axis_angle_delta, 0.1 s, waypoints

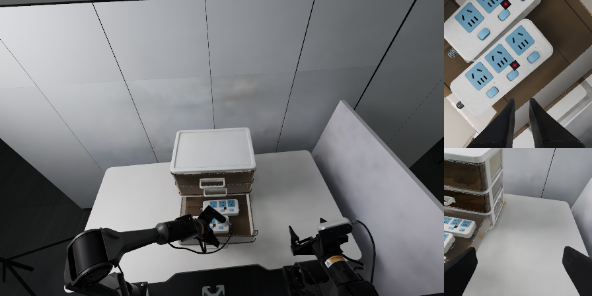R 108 -304 267, 88 5 -46, 11 -99 9, 100. L 186 24 90, 26 -23 -94, -68 -73 -1, 16. Camera -118 -29 920, 67 -4 -74, -9 -100 -3

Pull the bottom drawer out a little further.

right position: 0.0 0.0 0.0; rotation: -0.59 -0.69 -0.42 0.1
left position: 1.9 1.8 -0.4; rotation: 0.31 0.15 0.94 9.1; gripper: 1.5
